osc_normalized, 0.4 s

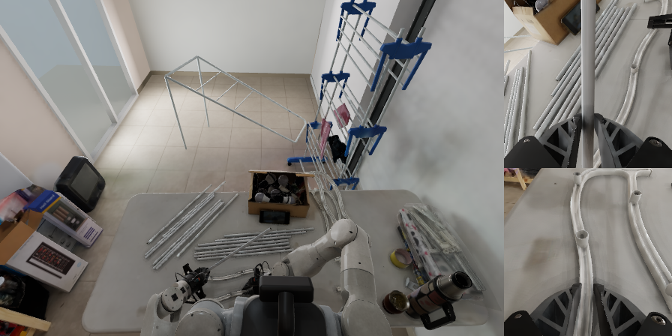R 211 108 12, -10 70 -71, 99 15 0, 15. L 256 278 128, 65 -39 -66, -73 -57 -38, 11. Camera -107 80 1196, 68 1 -74, 3 -100 1

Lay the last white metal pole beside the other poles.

[0.000, 0.000, 0.000, 0.000, 0.000, 0.000, 1.00, 0.102, -0.038, -0.078, 0.187, 0.085, -0.060, 1.00]
